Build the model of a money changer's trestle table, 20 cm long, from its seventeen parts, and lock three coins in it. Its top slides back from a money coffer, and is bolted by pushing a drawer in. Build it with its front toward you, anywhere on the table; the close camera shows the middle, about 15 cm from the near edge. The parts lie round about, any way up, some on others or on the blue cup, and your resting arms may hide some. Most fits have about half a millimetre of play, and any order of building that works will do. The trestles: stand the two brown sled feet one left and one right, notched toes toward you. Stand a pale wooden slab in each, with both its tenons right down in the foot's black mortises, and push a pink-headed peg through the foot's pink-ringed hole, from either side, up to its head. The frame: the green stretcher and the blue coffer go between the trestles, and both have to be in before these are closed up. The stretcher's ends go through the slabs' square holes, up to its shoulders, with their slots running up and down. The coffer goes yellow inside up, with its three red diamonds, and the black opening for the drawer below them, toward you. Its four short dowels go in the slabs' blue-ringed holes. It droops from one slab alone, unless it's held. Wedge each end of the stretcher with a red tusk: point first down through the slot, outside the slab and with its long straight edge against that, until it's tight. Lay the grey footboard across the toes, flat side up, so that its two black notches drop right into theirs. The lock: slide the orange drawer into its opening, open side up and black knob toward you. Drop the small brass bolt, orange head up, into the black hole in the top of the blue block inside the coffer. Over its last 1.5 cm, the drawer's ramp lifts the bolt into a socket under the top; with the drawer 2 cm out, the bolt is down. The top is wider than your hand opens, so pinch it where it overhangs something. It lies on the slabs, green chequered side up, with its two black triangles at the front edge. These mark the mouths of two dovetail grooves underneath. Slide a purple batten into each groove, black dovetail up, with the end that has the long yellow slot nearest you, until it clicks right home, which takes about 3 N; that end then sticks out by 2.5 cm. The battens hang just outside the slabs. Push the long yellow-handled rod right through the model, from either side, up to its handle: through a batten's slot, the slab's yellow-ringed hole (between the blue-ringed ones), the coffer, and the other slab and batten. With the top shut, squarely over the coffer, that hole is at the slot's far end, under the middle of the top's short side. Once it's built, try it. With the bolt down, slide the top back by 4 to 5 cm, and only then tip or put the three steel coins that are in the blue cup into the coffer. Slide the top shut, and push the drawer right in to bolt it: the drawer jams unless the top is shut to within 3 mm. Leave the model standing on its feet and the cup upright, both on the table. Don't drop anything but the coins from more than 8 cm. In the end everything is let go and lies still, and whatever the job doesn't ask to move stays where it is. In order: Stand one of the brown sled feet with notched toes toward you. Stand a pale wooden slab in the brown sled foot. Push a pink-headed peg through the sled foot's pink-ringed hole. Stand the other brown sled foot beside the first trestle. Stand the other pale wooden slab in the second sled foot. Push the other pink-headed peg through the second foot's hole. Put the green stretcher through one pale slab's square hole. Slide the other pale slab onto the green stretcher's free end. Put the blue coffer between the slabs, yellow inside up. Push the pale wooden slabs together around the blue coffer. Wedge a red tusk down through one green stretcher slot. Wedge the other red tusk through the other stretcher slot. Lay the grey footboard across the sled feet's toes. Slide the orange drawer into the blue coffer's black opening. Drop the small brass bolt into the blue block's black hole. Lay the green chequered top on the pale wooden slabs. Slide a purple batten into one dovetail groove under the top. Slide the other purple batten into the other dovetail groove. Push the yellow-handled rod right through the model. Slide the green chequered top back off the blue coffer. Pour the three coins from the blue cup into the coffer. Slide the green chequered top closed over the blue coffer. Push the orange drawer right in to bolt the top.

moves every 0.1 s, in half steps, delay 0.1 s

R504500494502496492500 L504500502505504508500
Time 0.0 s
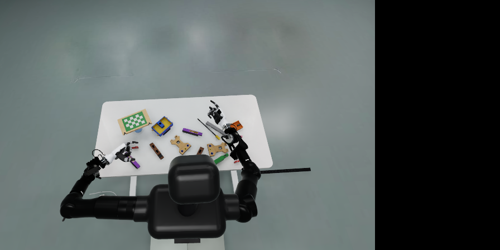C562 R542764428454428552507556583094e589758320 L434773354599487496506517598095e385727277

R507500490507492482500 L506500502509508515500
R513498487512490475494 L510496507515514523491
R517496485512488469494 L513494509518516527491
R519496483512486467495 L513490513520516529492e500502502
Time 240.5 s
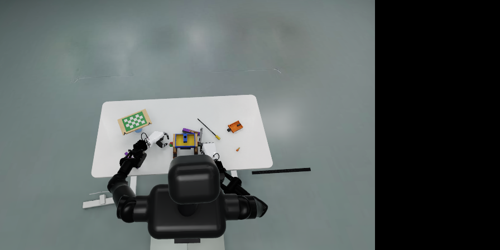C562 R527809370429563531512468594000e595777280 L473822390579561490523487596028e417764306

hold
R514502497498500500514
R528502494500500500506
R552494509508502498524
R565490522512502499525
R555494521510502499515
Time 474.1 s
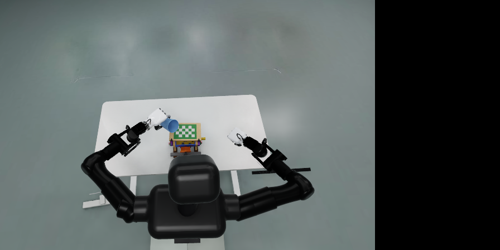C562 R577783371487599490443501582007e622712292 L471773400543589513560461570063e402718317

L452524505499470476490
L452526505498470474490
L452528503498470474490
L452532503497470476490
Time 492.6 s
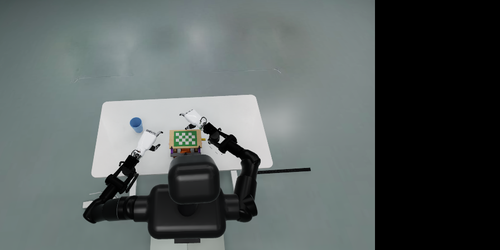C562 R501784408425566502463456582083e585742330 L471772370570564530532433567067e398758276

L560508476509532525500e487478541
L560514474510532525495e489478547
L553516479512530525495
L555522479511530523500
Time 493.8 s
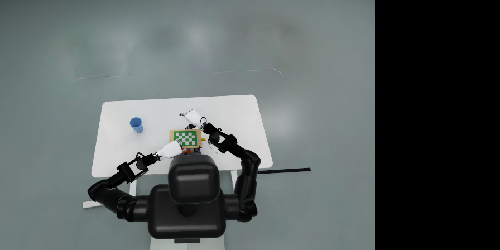C562 R501784408425566502463456582083e585742330 L500792354547588505585453526062e400753299

L532506504511516511500
L532520496507516510500
L532518494507516510500
L526510498507512508500
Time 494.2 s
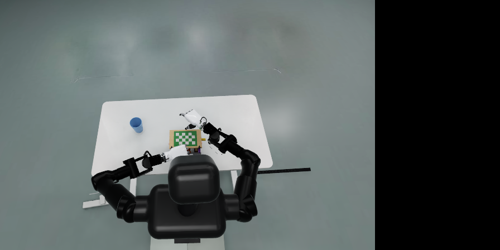C562 R501784408425566502463456582084e585742330 L506796352540591504590459514062e404749309

L518502501506508504500
L514504501504506504500
L514508495504508504500e514474531
L514508497504506504500e514470533
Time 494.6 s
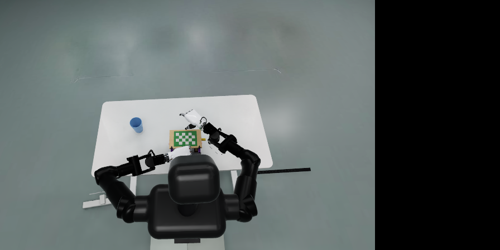C562 R501784408425566502463456582084e585742330 L509799350537593503592463509062e406746314

L512496507506504502500
L510500501504506502500
L508506497502506504500
L510506497502504504500e516472527
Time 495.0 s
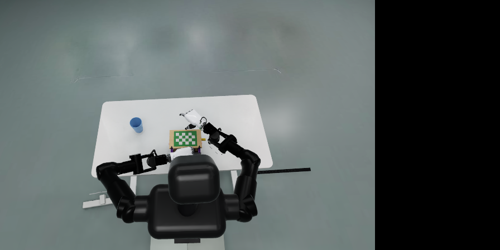C562 R501784408425566502463456582084e585742330 L511799351535593504593464505062e409742318

L508506497502504504500e516466529
L507490508506504500500
L504494506
hold
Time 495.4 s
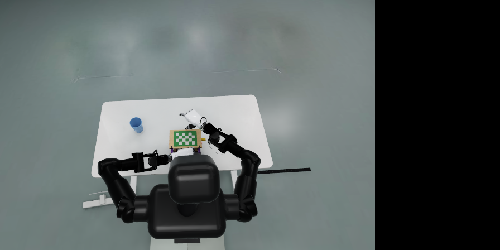C562 R501784408425566502463456582084e585742330 L512800351534594504594466503062e411739321

hold
hold
L500500506
L499498512
L499498516
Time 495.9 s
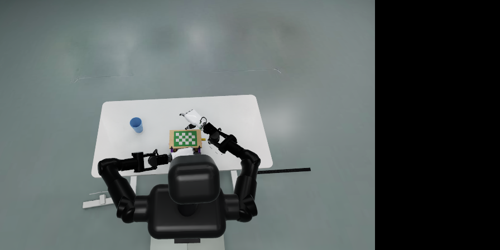C562 R501784408425566502463456582084e585742330 L512800352534594504594466503062e411738322

L501496518e513474519
L501498518e515468523
L503490524
L501492518
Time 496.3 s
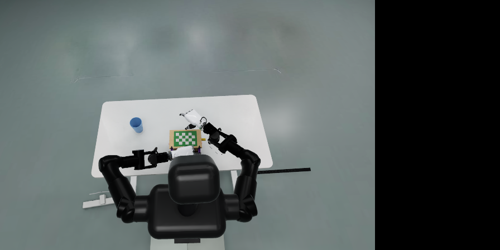C562 R501784408425566502463456582084e585742330 L511800355534594504594466503062e413735325

L499498514
L501498514e513482513
L501498516e515480515
L503492518
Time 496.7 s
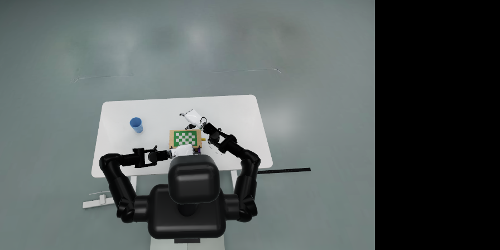C562 R501784408425566502463456582084e585742330 L511800357534594504594466503062e414733326

L501496516
L500500508
L501500510
L501498510e511484511
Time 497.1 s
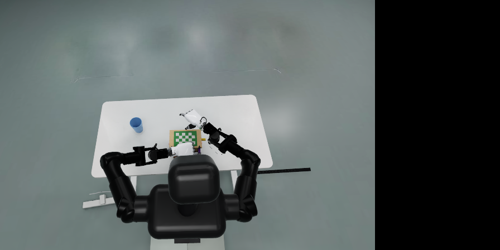C562 R501784408425566502463456582084e585742330 L511800360534594504594466503062e416732327

L502498508e511482511
L503494510
L502496508
L500500504
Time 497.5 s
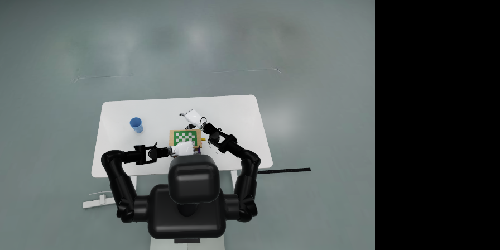C562 R501784408425566502463456582084e585742330 L511800361534594504594466502062e417730328

hold
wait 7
L498498506
L498498508
L498498508
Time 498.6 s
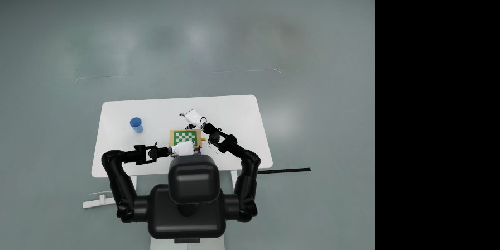C562 R501784408425566502463456582084e585742330 L511800361534594504594466502062e417730329

L498498506
L498500506
L498500506
L498498506
L498498506
L498498506
L498498506
L498500506
L498498506
L498498506
L498498506
L498498506
R500496508 L496498494
R499494518 L495498482
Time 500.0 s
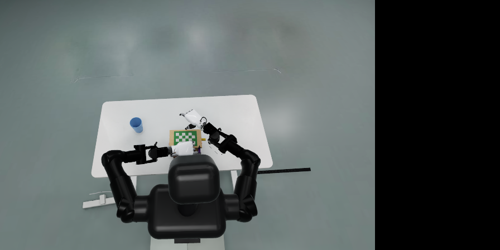C562 R501784408425566501463456582084e584742331 L511800361534594504594466503062e416729328

R501474522 L476482472
R501450522 L458470465
R519446517 L441462478
R535452512 L435462488
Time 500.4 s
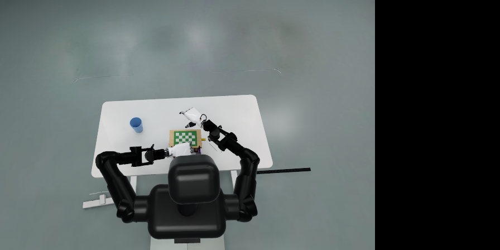C562 R502780410426567500462458582084e585740331 L505795356534594504594466503062e410725324

R543458511 L434460492
R552458509 L434464492
R564460506 L432468492
R570462506 L428470492
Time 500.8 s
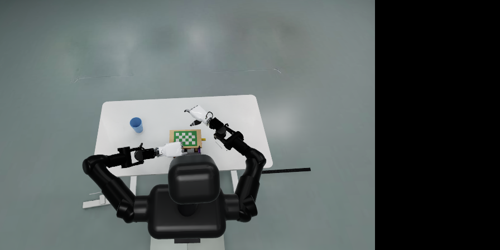C562 R512775410426567500462458582084e592737329 L492787355534594504594466502062e401718316

R568464506 L428476492
R562466506 L434484492
R554470507 L444490493
R542474507 L454492495e476502462
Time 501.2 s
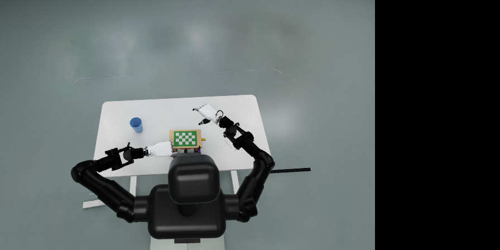C562 R524771410426567500462458582084e599734325 L479783354534594505594466502062e395714308

R526478506 L470494494e482508471
R520478507 L473508488
R520480505 L477504491
R520480507 L480500495
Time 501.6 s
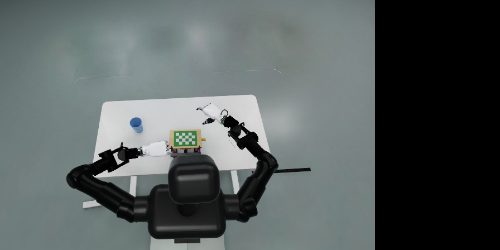C562 R528770409426567500462458582084e601732323 L474782354534594505594466503062e392714304

R518480507 L484502493
R514480507 L487502491
R512482507 L489502491e491512483
R512482507 L488502493e491514483
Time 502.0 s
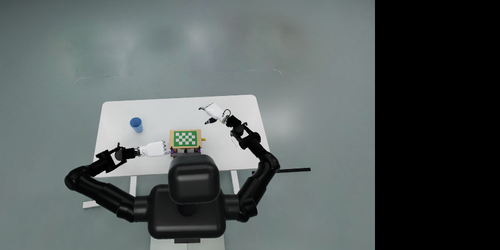C562 R531769409426567500462458582084e603732322 L471781354535594506594465502062e391714301

R512482507 L483512487
R509482509 L487506491
R507484508 L496500494
R503484508 L500502494
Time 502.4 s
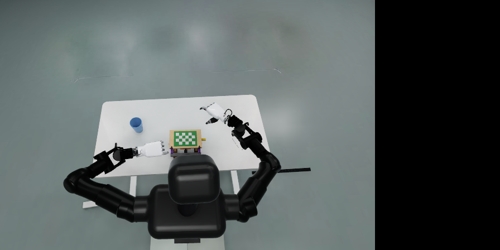C562 R533769409426567500462458582084e603731322 L469782353534594505594466503062e390715300

R502484508 L502502494
R502484508 L502502494
R502484508 L502500494
R502484508 L502500494
R502488506 L502500494
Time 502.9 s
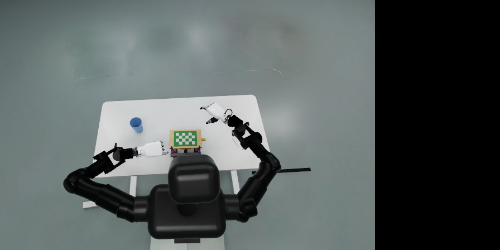C562 R533768410425567501462457582084e603731322 L469782353534594505594466503062e390715300

R502494504 L502500494
R500496502 L502500496
L502500496
L502500496
L502500496
L502500496
L483516509494494496500
L465532522488488493500
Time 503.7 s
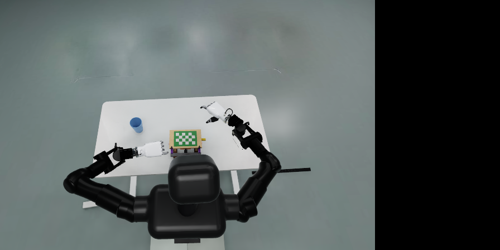C562 R533767410425566502463457582084e604731322 L468782354536593504593464504062e390716300

L452546531486482493489
L456546533486482493489
L458548531484482493500
L466552536485480491494e506552506
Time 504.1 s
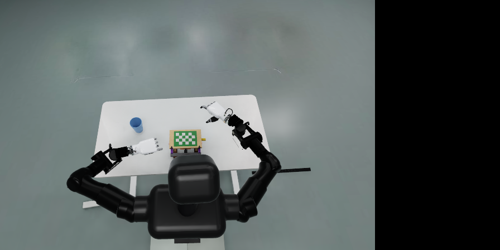C562 R533767410425566502463456582084e604731322 L459790361541591501589460521051e391721302

L472556538485478491493e508562506
L475562522481480491500
L492558526483482491494
L506556540485478489493
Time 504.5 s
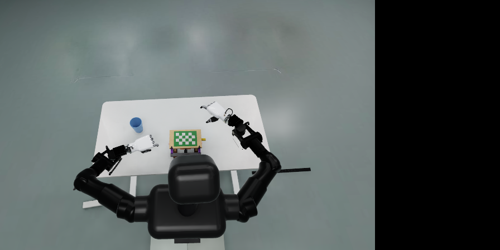C562 R533767410425566502463456582084e604731322 L454800370547588498582457538041e394730305

L512546531487484491500
L524544528486486493500
L536544534485482491500e529558512
L542544533485482489500e533562510
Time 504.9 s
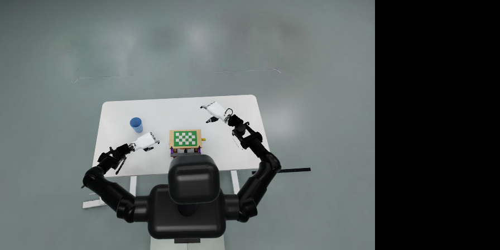C562 R533767410425566502463456582084e604731322 L458807379553585498573456552037e399739309

L543554521485484491495
L547544523486486493495
L547530525490488493500
L539524518492490494500
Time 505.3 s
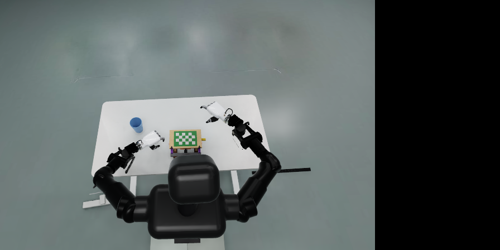C562 R533767410425566502463456582084e604731322 L465816383557582496564458564032e405747312

L525516512494494496500
L520514507496496498500
L517512509496496498500e516522499
L518512507496496496500e516522497
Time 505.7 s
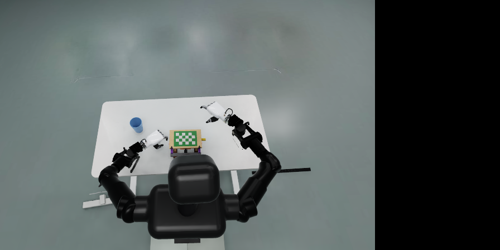C562 R533767410425566502463456582084e604731322 L470818387559580497560458568032e409751313

L514518499494496498500
L514512501
L512508503498498498500
L510508505
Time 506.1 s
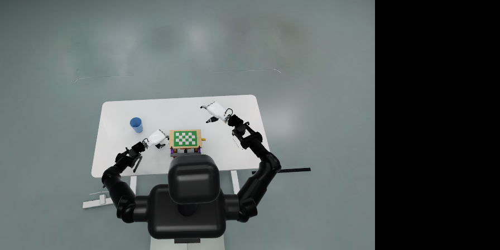C562 R533767410425566502463456582084e604731322 L472820387561579496558459570032e412754313

L510506505498498498500
L510504503
L506502500
hold
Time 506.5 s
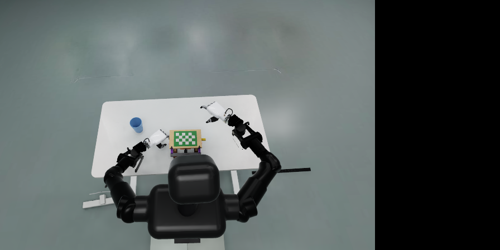C562 R533767410425566502463456582084e604731322 L474821388561579496557459571032e413755314

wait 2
L508502502498498500500
L514502503
L518498501
L510498501
